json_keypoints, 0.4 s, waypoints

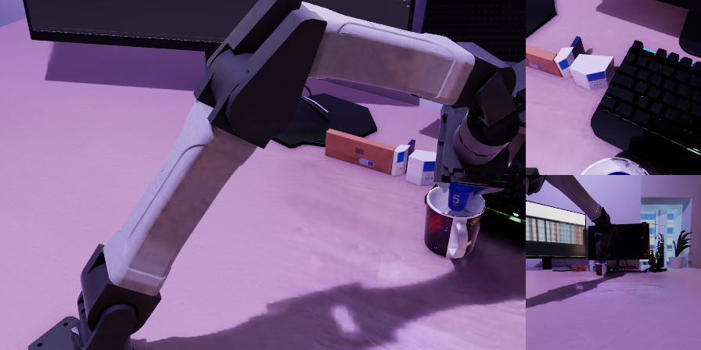R 447 -236 96, 66 31 -68, 40 -92 -3, 36. Camera -336 -441 611, 70 47 -54, 56 -83 0
{"arm": {"points": [367.8, -272.3, 178.0, 436.4, -210.1, 96.7, 458.3, -261.1, 95.2]}}

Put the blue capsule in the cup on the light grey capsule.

{"arm": {"points": [366.3, -272.3, 167.9, 436.1, -216.3, 84.2, 454.2, -262.5, 83.1]}}
